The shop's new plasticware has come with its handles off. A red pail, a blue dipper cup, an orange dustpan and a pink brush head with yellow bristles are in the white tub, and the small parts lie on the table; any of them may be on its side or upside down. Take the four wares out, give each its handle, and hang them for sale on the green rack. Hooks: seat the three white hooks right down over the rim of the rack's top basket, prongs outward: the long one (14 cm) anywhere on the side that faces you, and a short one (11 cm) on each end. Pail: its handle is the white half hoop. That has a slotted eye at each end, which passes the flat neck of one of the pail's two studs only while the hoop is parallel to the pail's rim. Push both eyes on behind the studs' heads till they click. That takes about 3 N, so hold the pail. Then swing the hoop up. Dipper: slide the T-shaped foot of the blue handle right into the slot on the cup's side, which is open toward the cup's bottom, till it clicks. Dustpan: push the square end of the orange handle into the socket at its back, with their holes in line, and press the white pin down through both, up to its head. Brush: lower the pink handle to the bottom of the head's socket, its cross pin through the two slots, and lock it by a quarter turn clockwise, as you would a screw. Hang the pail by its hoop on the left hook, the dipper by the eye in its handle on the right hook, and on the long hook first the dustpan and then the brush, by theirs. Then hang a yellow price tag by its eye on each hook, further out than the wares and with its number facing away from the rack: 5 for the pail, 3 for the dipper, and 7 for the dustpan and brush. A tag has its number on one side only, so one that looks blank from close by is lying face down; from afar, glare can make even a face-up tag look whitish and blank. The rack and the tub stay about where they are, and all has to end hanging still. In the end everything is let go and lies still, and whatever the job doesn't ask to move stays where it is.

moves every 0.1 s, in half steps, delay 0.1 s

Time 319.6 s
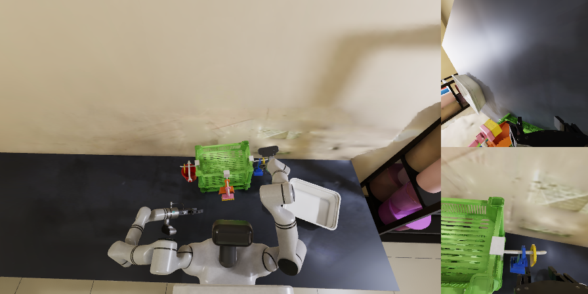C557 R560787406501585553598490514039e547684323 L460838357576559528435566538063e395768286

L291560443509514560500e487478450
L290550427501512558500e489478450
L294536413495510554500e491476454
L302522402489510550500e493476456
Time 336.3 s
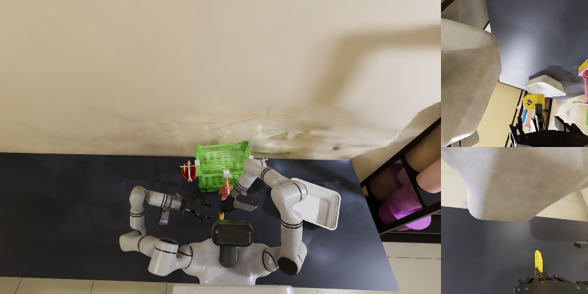C557 R498779336457585468410459511004e557683324 L485768335592539491496532595063e403772305

R498514494470526507496e515528530
R498518494458538511496e525544543
R498518502448548515496e533558549
R498518512440556517496e539572553
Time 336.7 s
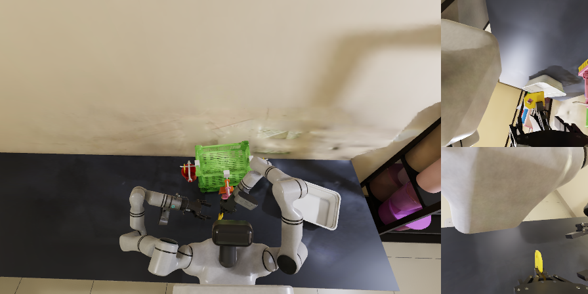C557 R497781336445574461417458538004e560689329 L484768335592539490496532595063e403772305

R503520526436560519496e547584551
R507522538437562523496e553592545
R517526552441564523496e557596535
R527530557445564523496e559594523
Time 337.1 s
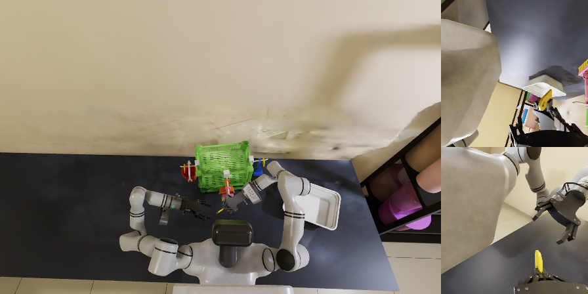C557 R498784343419546465450475583004e570705338 L484768335592539490496532595063e403772305

R535534561451560523496e556592513
R541538557456554519496e550586505
R543536547466546517496e540570497
R537530533476534513496e530554495
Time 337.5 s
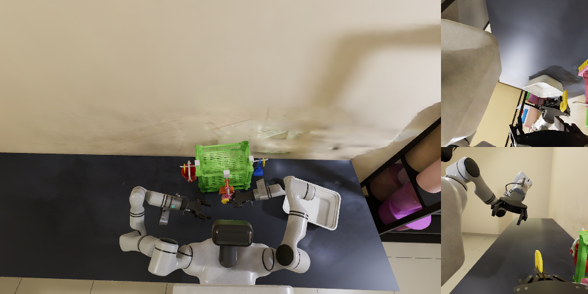C557 R505790355404525490490500599004e580721341 L484768335592539490496532595063e403772305

R522520517484520506496e518534496
R508508506492508502496e508514498
hold
hold
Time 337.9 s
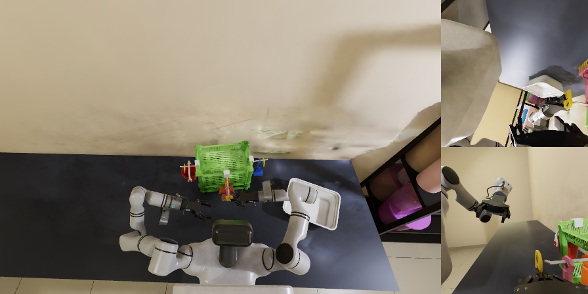C557 R510793359402521500502509600004e584727340 L484768335592539490496532595063e403772305

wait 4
R498502502500498502496
R498504506502498504496
R500504504
R500504504
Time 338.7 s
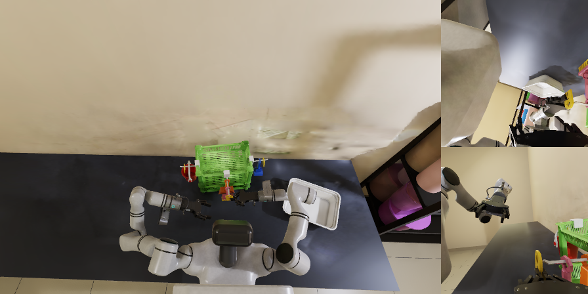C557 R509794360402519500501509600004e584729340 L484768335592539490496532595063e403772305

R498502508
R498502508
R498502508
R498502508
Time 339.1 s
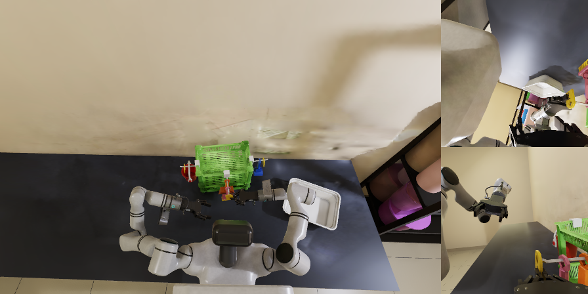C557 R509794361402519500501509600004e583731340 L484768335592539490496532595063e403772305

R498502506
R498502506
R498502508
R500502506
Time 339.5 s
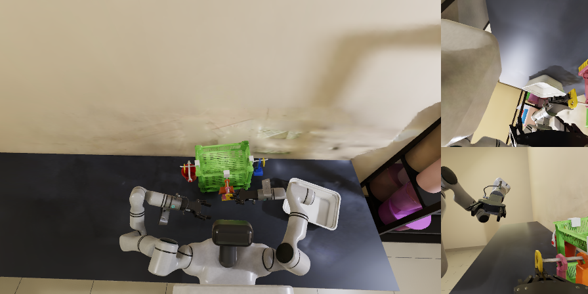C557 R509795362402519500501509600004e583732341 L484768335592539490496532595063e403772305

hold
hold
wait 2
R498502506
R498506512
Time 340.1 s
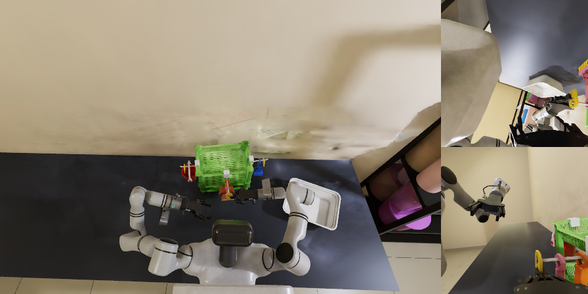C557 R509795363402519499501509600004e583733341 L484768335592539490496532595063e403772305

R498506512
R498504510
R498502512
R498500512
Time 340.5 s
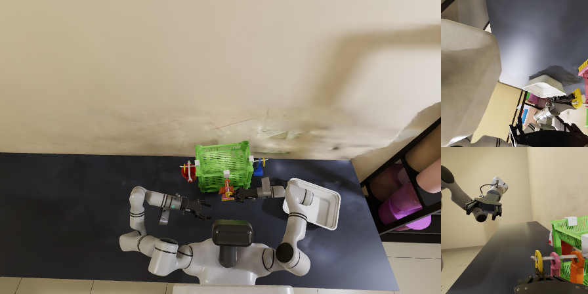C557 R509796366402519499501509600004e582735341 L484768335592539490496532595063e403772305

R498502506
R498504502
R500506500
R500504500
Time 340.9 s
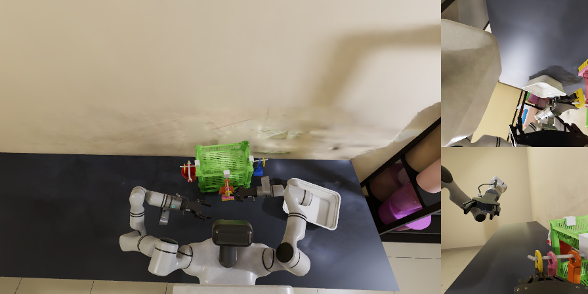C557 R509797367402519499501508600004e582736341 L484768335592539490496532595063e403772305

R500502500500500498514
R498500500500500498512
R500500502502500500510
hold
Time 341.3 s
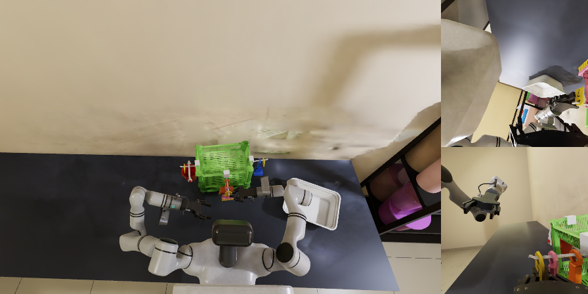C557 R509797366402519499501509600015e582737341 L484768335592539490496532595063e403772305

hold
hold
hold
R512498500
R524494499
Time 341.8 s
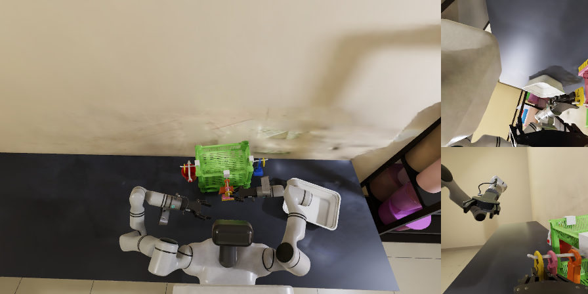C557 R509797367402519500501508600015e582737341 L484768335592539490496532595063e403772305

R532496501
R532496503
R528496501
R520498500
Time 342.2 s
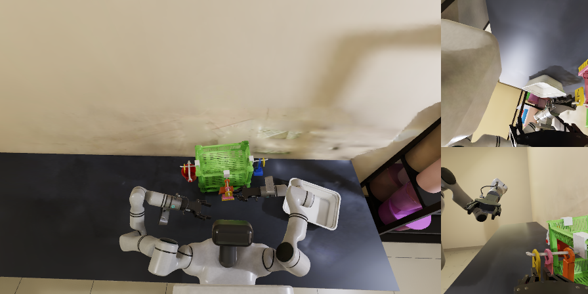C557 R514796367402519499501508600015e584737340 L484768335592539490496532595063e403772305

R538466499500500498524
R560434501500500498524
R544448505502500498516
R516484504
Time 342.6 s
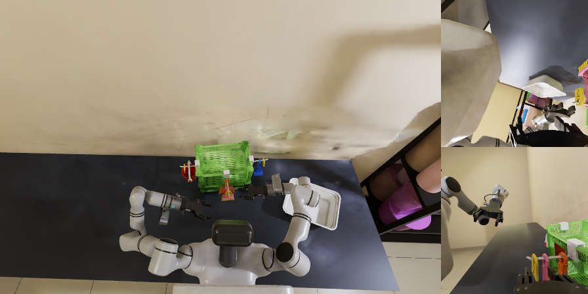C557 R521789366402519499501509600036e588732339 L484768335592539490496532595063e403772305

hold
hold
hold
R543494477e526492487
R616478429e567480460
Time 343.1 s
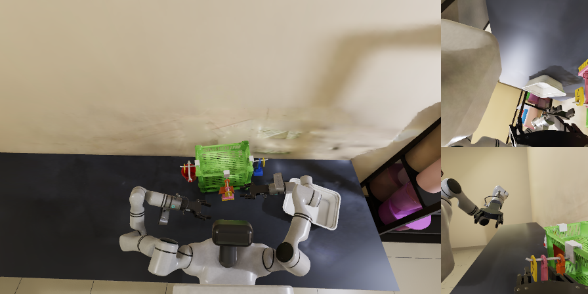C557 R524787366402519499500508600039e590730337 L484768335592539490496532595063e403772305

R634474415e579476450
R577484454e543486469
R520494492
hold
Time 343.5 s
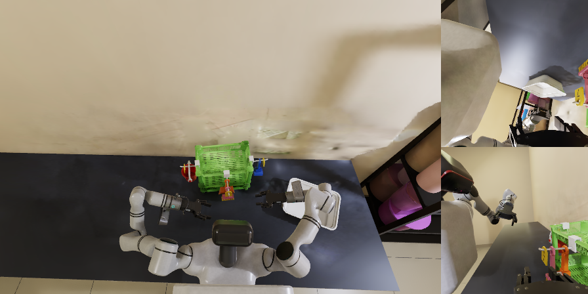C557 R542784354402520499501508600039e599727331 L484768335592539490496532595063e403772305

hold
hold
hold
hold
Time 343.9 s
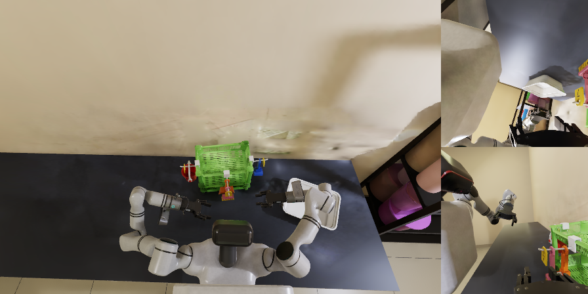C557 R542784354402520499501508600039e599727331 L484768335592539490496532595063e403772305

hold
hold
hold
hold
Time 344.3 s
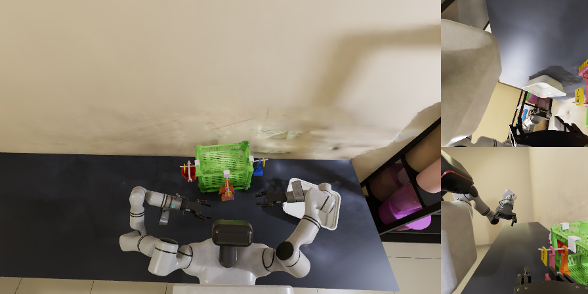C557 R542783355402520499501508600039e600727331 L484768335592539490496532595063e403772305

hold
hold
hold
hold
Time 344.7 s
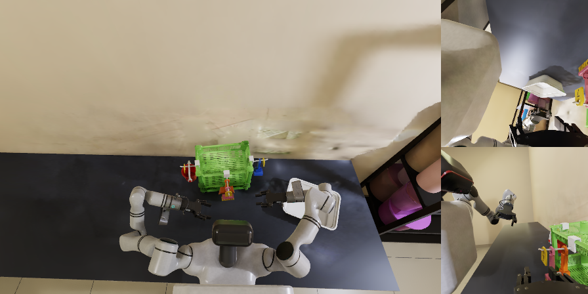C557 R542783355402520499501508600039e600727331 L484768335592539490496532595063e403772305

done
